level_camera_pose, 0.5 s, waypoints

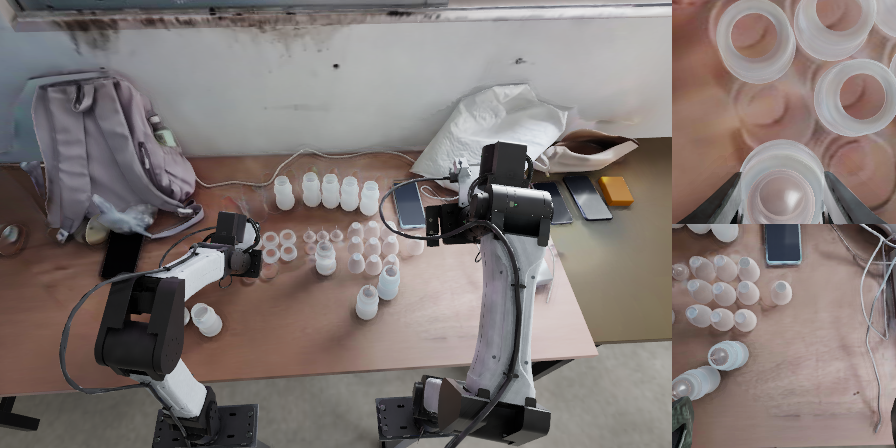R 216 608 393, 0 88 48, 100 -2 4, 98. L -229 897 474, 6 90 43, 99 0 -13, 38. Camera 933, -1 83 55, 100 1 0
R554652348500588548600498504098 L443724369506590543599500487038

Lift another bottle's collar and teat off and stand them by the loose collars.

L443729366505592540599500486033
